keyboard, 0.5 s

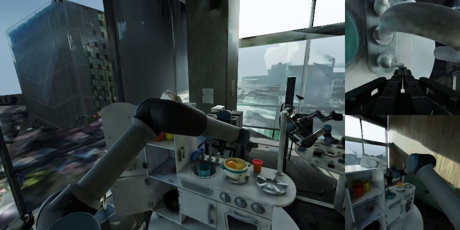R 285 519 1001, 5 95 31, 52 -28 80, 1. Camera 585, -2 24 97, 100 7 0

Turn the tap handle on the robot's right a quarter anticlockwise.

> a2 w3 x1
